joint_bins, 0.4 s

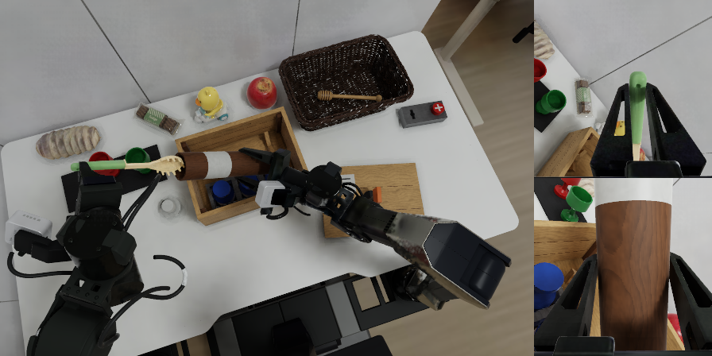R joints 39 106 -47 -49 10 -36, 353 -12 195, 67 73 -13, 63 -48 61, 50. L joints -34 97 -106 36 43 -69, 359 218 363, 94 19 -28, 33 -56 75, 11. Camera 132 9 855, 26 -9 -96, -31 -95 0

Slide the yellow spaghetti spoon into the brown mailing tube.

128 128 128 128 128 128 21 111 132 142 118 143 117 0
